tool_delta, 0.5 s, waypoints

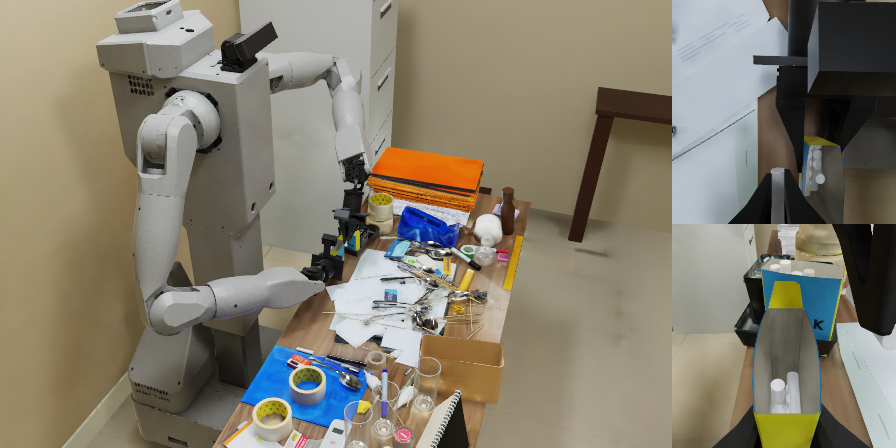R 1 1271 1665, 33 29 90, 94 0 -34, 25. L 34 1198 1660, -14 88 -45, -95 1 32, 8. Camera 1310, 0 56 83, 100 0 0

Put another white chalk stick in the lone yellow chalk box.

R500500500500500500497 L497526503499500501496
